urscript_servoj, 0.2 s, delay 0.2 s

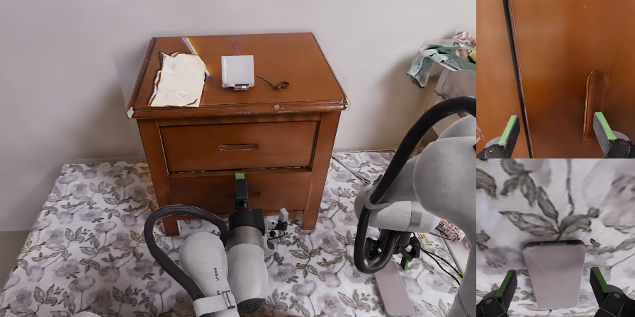R joints 0 16 -11 -142 0 143 -10, 395 -402 25, -26 -1 -97, 3 -100 0, 86. L joints 50 -100 -109 -148 -23 196 4, 523 20 229, 100 8 -1, -1 -1 -100, 86. Camera -127 -1 942, 73 3 -68, 2 -100 -1
servoj([-0.0017, 0.2772, -0.1865, -2.4792, -0.0070, 2.4972, -0.1747]) # right
rq_move(0) # right
servoj([0.8790, -1.7511, -1.8975, -2.5883, -0.4050, 3.4270, 0.0669]) # left
rq_move(0) # left

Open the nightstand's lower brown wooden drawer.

servoj([-0.0109, 0.3274, -0.1790, -2.4770, 0.0140, 2.5590, -0.1991]) # right
servoj([0.9392, -1.7528, -1.8866, -2.5436, -0.4293, 3.4477, 0.1035]) # left
